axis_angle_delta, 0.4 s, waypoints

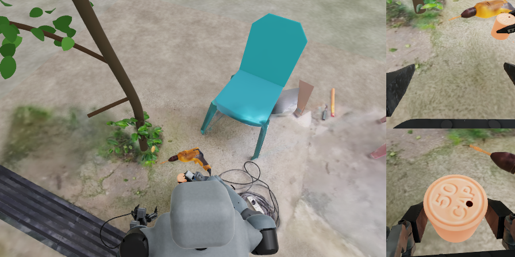R 462 81 111, 39 68 -62, 86 -50 0, 61. L 262 272 245, 81 -14 -57, -16 -99 1, 101. Camera -108 23 1607, 54 -3 -84, -7 -100 -1

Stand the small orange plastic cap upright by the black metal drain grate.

right position: -6.2 15.4 -1.7; rotation: 0.04 -0.01 1.00 3.7; gripper: 2.0
left position: 0.0 0.0 0.0; rotation: 0.22 0.97 -0.07 0.1
